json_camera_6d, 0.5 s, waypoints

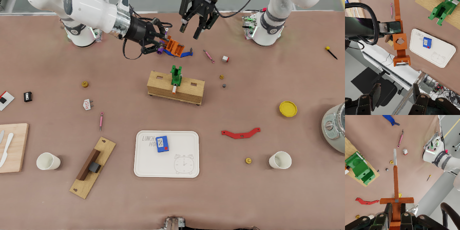R -21 -272 812, 77 12 63, 42 -84 -35, 14. L 58 -271 714, -42 83 36, 80 15 58, 52. Camera 1050, -2 -33 -94
{"right": {"position": [-0.021, -0.272, 0.812], "rotation": [-0.482, -0.530, 0.697, 0.417, -0.839, -0.350], "gripper": 0.014}, "left": {"position": [0.058, -0.271, 0.714], "rotation": [-0.426, -0.536, 0.729, 0.800, 0.153, 0.580], "gripper": 0.052}}

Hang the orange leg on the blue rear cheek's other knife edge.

{"right": {"position": [-0.023, -0.274, 0.804], "rotation": [-0.446, -0.534, 0.718, 0.416, -0.834, -0.363], "gripper": 0.000}, "left": {"position": [0.056, -0.273, 0.715], "rotation": [-0.427, -0.542, 0.724, 0.798, 0.150, 0.584], "gripper": 0.052}}
